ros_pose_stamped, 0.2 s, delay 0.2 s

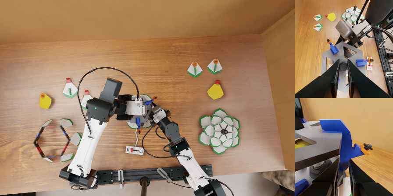R 354 -57 164, 82 52 -25, 54 -84 3, 20. L 332 3 251, -5 -63 -78, -100 7 2, 17. Camera 271 -28 1115, 12 -2 -99, -4 -100 1
right_pose: {position: {x: 0.3544, y: -0.0574, z: 0.1639}, orientation: {x: -0.755, y: -0.233, z: -0.591, w: 0.162}}
right_gripper: {position: 0.0202}
left_pose: {position: {x: 0.3319, y: 0.0027, z: 0.2507}, orientation: {x: 0.646, y: -0.686, z: 0.224, w: 0.250}}
left_gripper: {position: 0.0166}

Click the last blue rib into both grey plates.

right_pose: {position: {x: 0.3481, y: -0.0621, z: 0.1656}, orientation: {x: -0.756, y: -0.233, z: -0.590, w: 0.162}}
right_gripper: {position: 0.0341}
left_pose: {position: {x: 0.3321, y: 0.0027, z: 0.2508}, orientation: {x: 0.645, y: -0.684, z: 0.230, w: 0.251}}
left_gripper: {position: 0.0139}
